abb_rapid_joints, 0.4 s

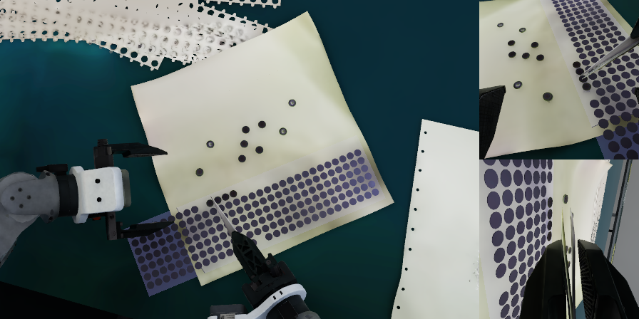R joints 18 -31 39 -33 -82 9 12, 192 -33 48, 77 51 -39, 33 19 92, 8. L joints -29 62 -36 -4 -34 -2 -50, 252 62 86, 15 -88 -45, -99 -11 -11, 81. Camera 142 -25 858, 19 -1 -98, 1 -100 1
T_ROB_R: MoveAbsJ [18.5,-30.6,39.0,-32.8,-81.7,9.2,11.8], vmax, fine, tool0;
T_ROB_R: g_MoveTo 7.7;
T_ROB_L: MoveAbsJ [-28.8,61.6,-36.5,-3.8,-34.4,-1.6,-50.2], vmax, fine, tool0;
T_ROB_L: g_MoveTo 81.3;

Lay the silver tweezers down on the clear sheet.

T_ROB_R: MoveAbsJ [21.2,-31.6,39.6,-32.1,-83.1,9.4,8.5], vmax, fine, tool0;
T_ROB_R: g_MoveTo 6.8;
T_ROB_L: g_MoveTo 82.2;
